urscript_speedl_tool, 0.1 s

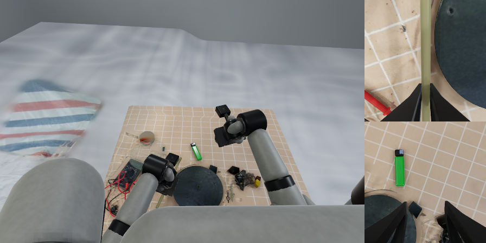R 157 570 447, -15 88 46, 95 0 31, 43. L -66 690 298, 7 98 18, 92 1 -38, 9. Base. Camera 738, 0 73 69, 100 0 0

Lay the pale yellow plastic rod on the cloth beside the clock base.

speedl(in_tool([0.000, 0.000, 0.000, 0.00, 0.00, 0.00]), a=5) # right
rq_move(130) # right
speedl(in_tool([-0.025, -0.010, 0.050, -0.03, -0.02, 0.01]), a=5) # left
rq_move(255) # left
set_base([0.000, 0.000, 0.00])
